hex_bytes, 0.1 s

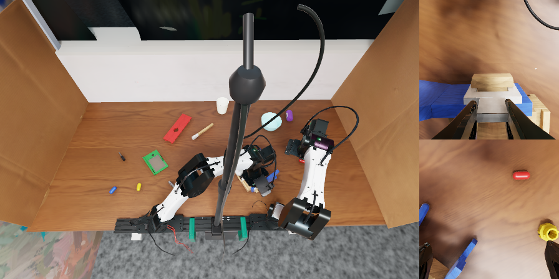R 396 775 436, 16 91 39, 92 0 -40, 84. L 231 914 343, 31 93 -18, -86 19 -47, 19. Camera 995, 1 84 55, 100 -1 0

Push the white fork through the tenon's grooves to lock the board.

8008008008008008001288027F27FB812808812F0B
